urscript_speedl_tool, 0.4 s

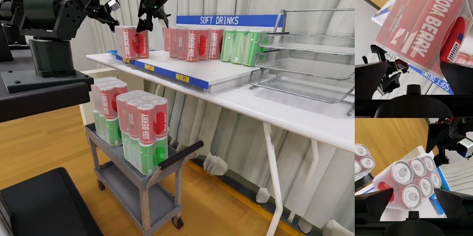R -166 7 933, -63 59 51, -2 -66 75, 86. L -283 24 1022, 84 38 -40, 20 46 86, 86. Camera 205, 1 45 89, 100 -2 0

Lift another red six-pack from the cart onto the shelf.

speedl(in_tool([0.014, 0.030, 0.029, 0.16, -0.18, -0.64]), a=5) # right
rq_move(0) # right
speedl(in_tool([-0.006, -0.002, -0.013, -0.16, -0.16, -0.09]), a=5) # left
rq_move(0) # left
